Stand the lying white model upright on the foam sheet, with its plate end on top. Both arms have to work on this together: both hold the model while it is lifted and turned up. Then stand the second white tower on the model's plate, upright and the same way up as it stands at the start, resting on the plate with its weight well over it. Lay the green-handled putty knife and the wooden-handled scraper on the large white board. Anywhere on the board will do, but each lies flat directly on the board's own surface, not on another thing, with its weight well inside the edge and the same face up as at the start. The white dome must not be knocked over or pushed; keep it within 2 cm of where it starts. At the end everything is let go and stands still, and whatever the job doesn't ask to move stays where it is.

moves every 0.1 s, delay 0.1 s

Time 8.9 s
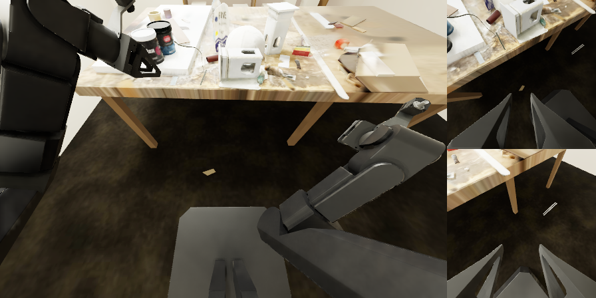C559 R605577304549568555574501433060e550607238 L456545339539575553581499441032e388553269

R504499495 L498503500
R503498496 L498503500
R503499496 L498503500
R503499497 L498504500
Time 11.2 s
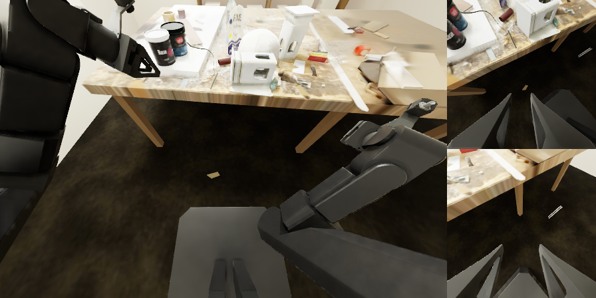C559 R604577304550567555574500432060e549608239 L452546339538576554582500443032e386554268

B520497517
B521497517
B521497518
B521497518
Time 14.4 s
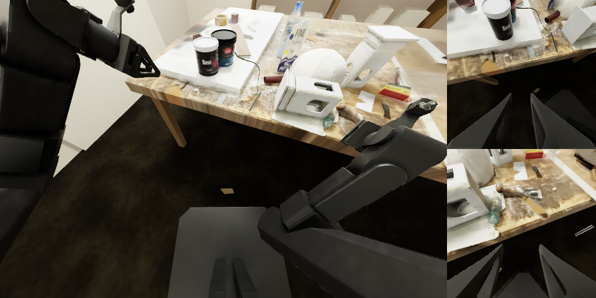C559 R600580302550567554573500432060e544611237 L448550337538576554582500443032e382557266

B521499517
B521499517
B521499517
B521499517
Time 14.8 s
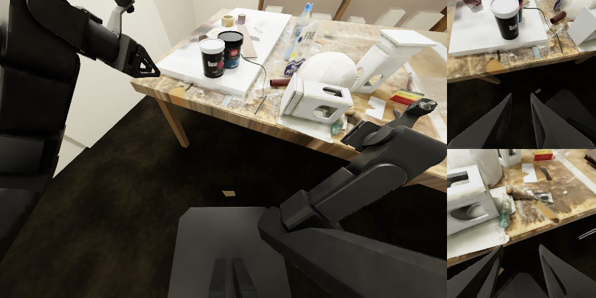C560 R603579302551567554572500431060e546610238 L452548340539576553581500441032e384556270

B521499517
B516499513
B511500508
B506500504
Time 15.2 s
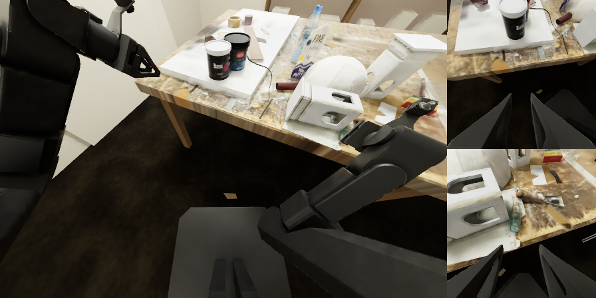C559 R604578305550567554573500432060e549608240 L453547341538576553582500442032e386554270

hold
hold
hold
hold
R503509507500501500485
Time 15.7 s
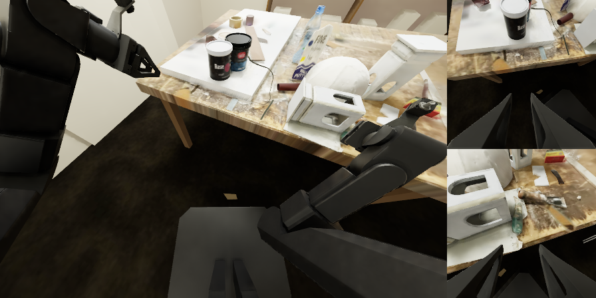C559 R605578304551567554573500432060e549608240 L453547340538576553582500442032e386554270

R507518515500501500485
R508529520498501502492
R507532521497501503500e508502495
R505525513497501502500e512502493
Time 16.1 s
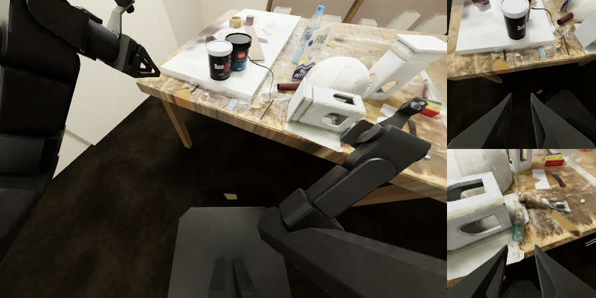C559 R608582310553565555571502430045e549608239 L453547340538576553582500442032e386554270

R505520512496498500500
R508518509
R507517510
R505513507e515501494
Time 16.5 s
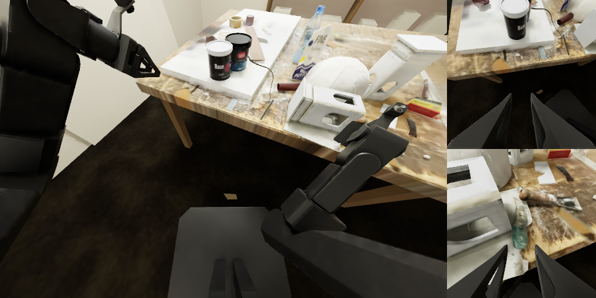C559 R610588314553566554571500430045e552608238 L453547340538576553582500442032e386554270

R505510505e517502493
R505509505
R502513505
R502512506
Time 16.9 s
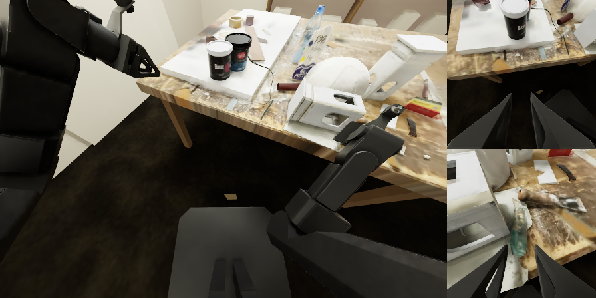C559 R613590316553566553571501429045e556609237 L453547340538576553582500442032e386554270

R503511505e513501495
R504510505e516501494
R503509504
R500508502
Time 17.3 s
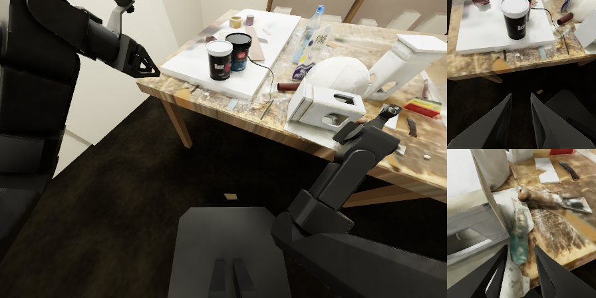C559 R614592317553566553571501429045e559609237 L453547340538576553582500442032e386554270

R498506501
R499505501
R499505501
R498505501
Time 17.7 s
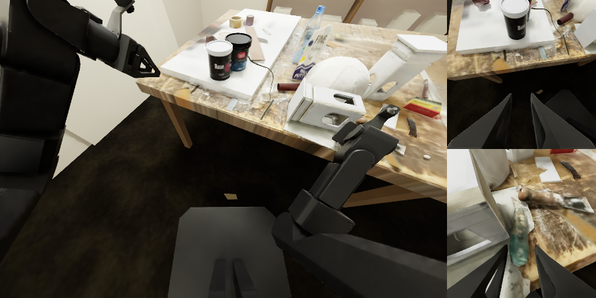C559 R614593318552566553571501429045e560609236 L453547340538576553582500442032e386554270

R499504500
R500503500
hold
hold
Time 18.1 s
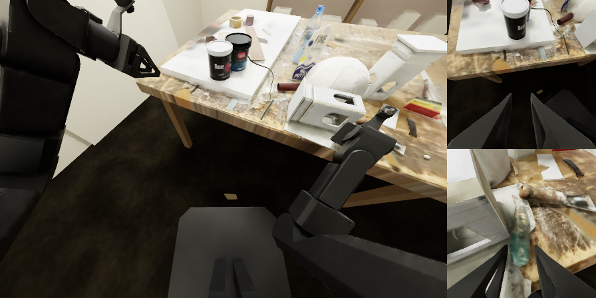C559 R614594318552567553571500430045e560609236 L453547340538576553582500442032e386554270

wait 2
R500500500500500500491
R500500500500500500491
R500500500500500500482
R500500500500500500482
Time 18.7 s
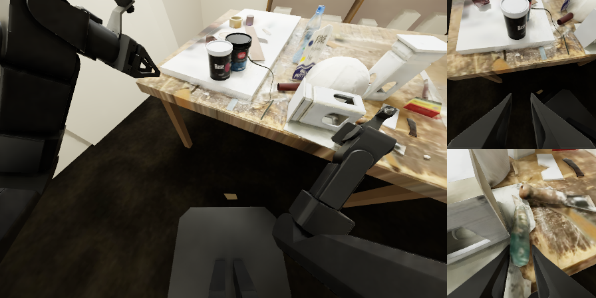C559 R614594318552567553571500430033e560609236 L453547340538576553582500442032e386554270

R500500500500500500482
R500500500500500500482
R500500500500500500491
R494498493500500500491
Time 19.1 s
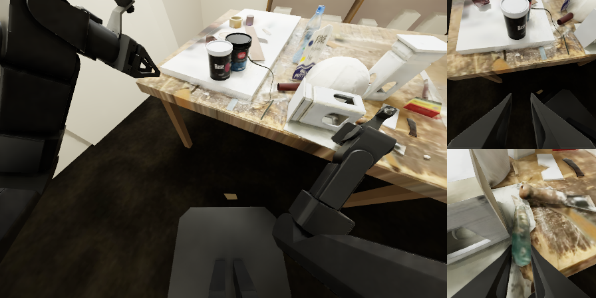C559 R614594318552567553571500430029e560609236 L453547340538576553582500442032e386554270

R489496487500500500491
R486489481501501499490
R485482480
R488463483505500496490e504500494
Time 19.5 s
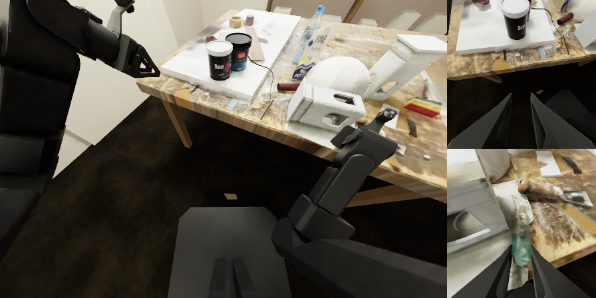C559 R611593314551568552571500430029e559609233 L453547340538576553582500442032e386554270

R493446484508500493490e514500502
R497434488509498490490
R497431492510497491490
R497436499511496492490
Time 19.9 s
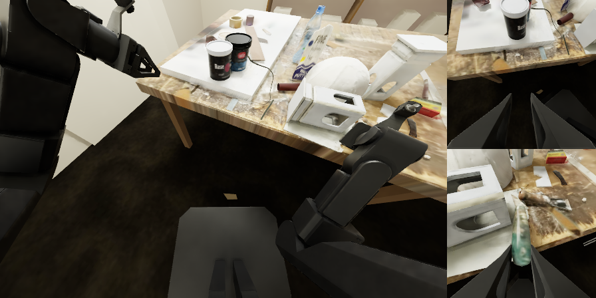C559 R607580308553565555574498432029e561609234 L453547340538576553582500442032e386554270

R497444501511497494490
R499469496509502500490
R498485496508503503490e485496514
R503495492502502499490e508502494
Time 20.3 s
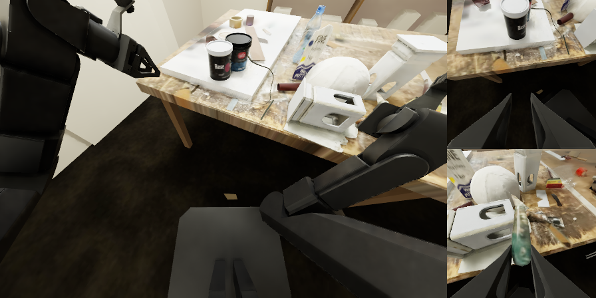C559 R605564310553556564577500436029e551606250 L453547340538576553582500442032e386554270

R502495494
R499493497
R499493497
R500495497
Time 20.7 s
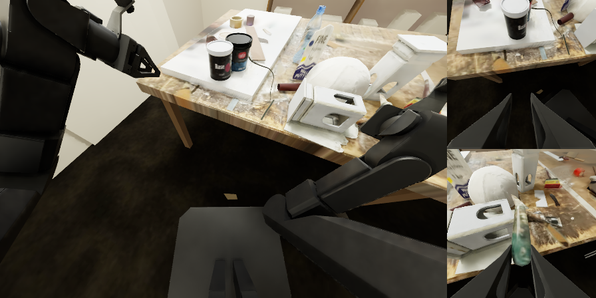C559 R606564309554555563576499435029e553606248 L453547340538576553582500442032e386554270

R500497498
R500498499
hold
hold
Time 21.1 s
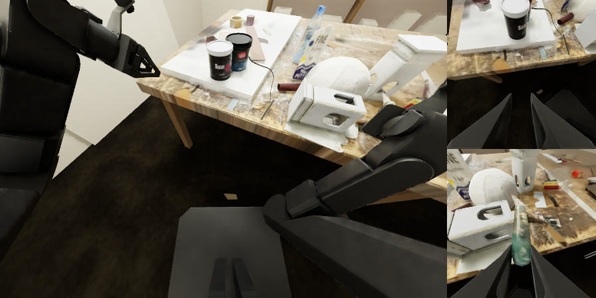C559 R606563308555554564576499435029e553606248 L453547340538576553582500442032e386554270

hold
hold
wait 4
R496498506500493500490
R492497511500487500490
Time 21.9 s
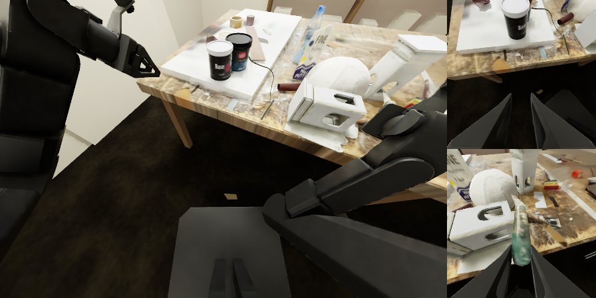C559 R606563309553554565578498437029e551605250 L453547340538576553582500442032e386554270

R491503513503486504490e461482529
R495503507502492504490
R504507498496498501490e507498487 Le499496495
R504502499496500501490e504494495
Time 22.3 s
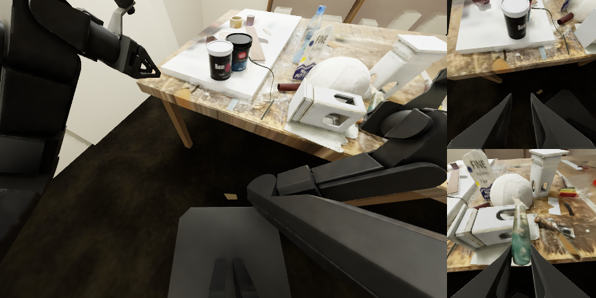C559 R602561312542552574587502450029e539600260 L453548340538576553582499442032e386554270

R499505508497491499490 L499493500
R497503510498491500490 L499493501
R503508504496497501490e512499487 L499496501e499496495
R503503501496499501490 L499497500
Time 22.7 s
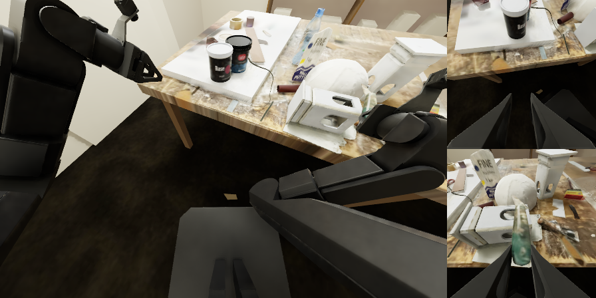C559 R600563314537552577590502456029e540602257 L452550340538576553582499442032e386556268

R501497502497498499490 L499496500
R496504509497490500490 L499497499
R496502509497490500490 L498495500
R502501504495496500490 L498494500
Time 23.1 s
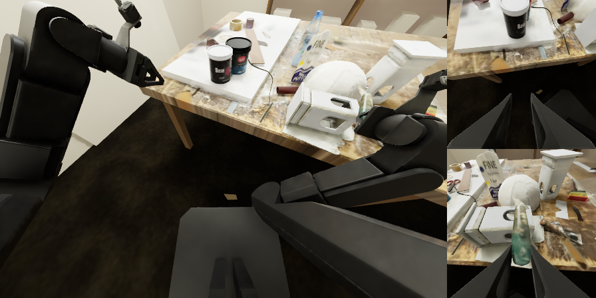C560 R599567312533551579592502461029e544606251 L453555338539575553581499442032e385559265

R497494508497491500490e608506439 L498494500
R490492516497483500490e633504434 L498493500
R486505516491475491490e622495446 L499495501
R478510521491478495490 L499498501
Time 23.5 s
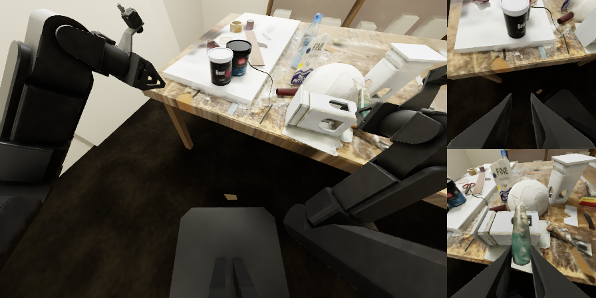C559 R600562319520551584597502475029e573605242 L455553341538576553582499442032e388556267

R472505527496483502490 L499498501
R472502527495486499490 L499497501
R474502525495491500490e532484516 L499498501
R471505523494494498490 L499497501
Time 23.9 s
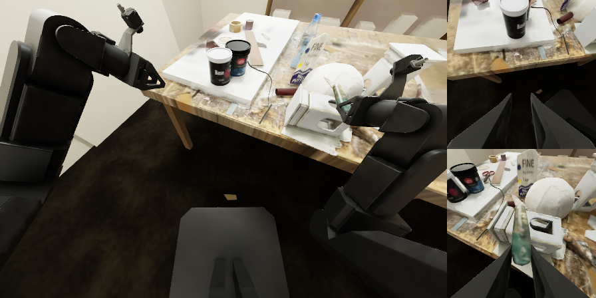C559 R589562327503555584600502496029e590601242 L455553341538576553582499442032e388556267

R470506522494497499490 L499497501
R468506522494498499490 L499498500
R471505521494499497490
R471506521494499497490
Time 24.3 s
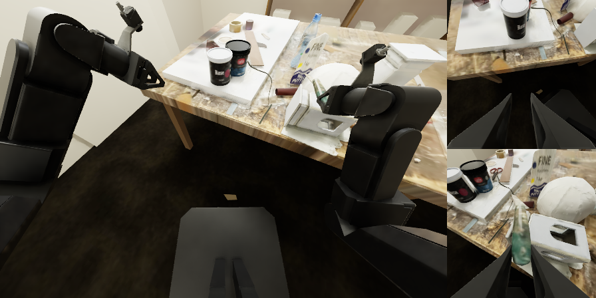C559 R576562335499559581600504498029e601593251 L455553341538576553582499442032e387556267

R472507521494499496490
R472508521494500496490e535442549
R473508522494500495490e528437553
R475507522494500493490
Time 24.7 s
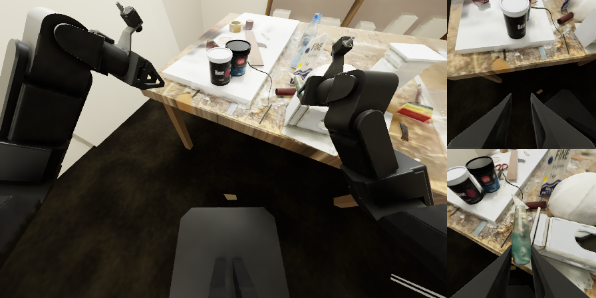C559 R563562342498563578600505498029e613576268 L455553341538576553582499443032e387556267

R475510522494501496490
R475513522494501496490
R474515522494502498490e481473536
R473513523496502497490
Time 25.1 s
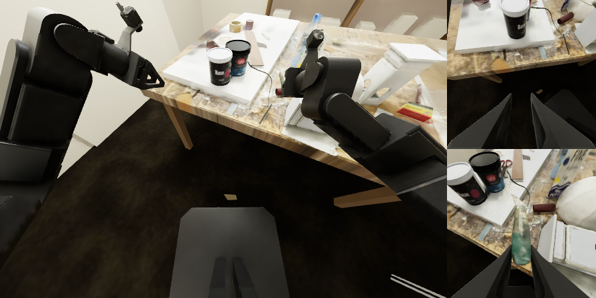C559 R552562349500566575600502498029e612560286 L455553341538576553582499443032e387556267

R475511524497503498490
R475516524496504498490e471491525
R477515525497505498490e472486525
R479512526498505497490
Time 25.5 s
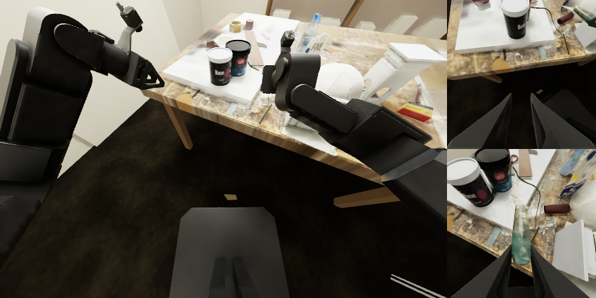C559 R540565357501568573600502496029e601556297 L455553341538576553582499443032e387556267

R478516525498505498490
R477521524497505498490
R479520524498505498490e468496515
R481519525498506498490e469494514
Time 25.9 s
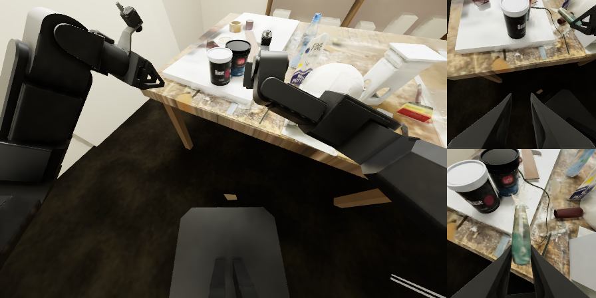C559 R529568365504568573600503492029e589554304 L455553341538576553582499443032e387556267

R482515526499506497490
R481518526498505498490
R482522524497505498490
R489526525498506499490
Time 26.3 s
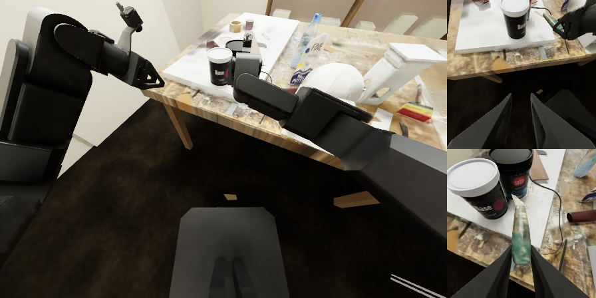C559 R518572374507567574599501489029e576554308 L455553341538576553582499443032e387556267

R492532524497505499490
R500529513496504499490
R504532509495504499490
R504529511496503499490
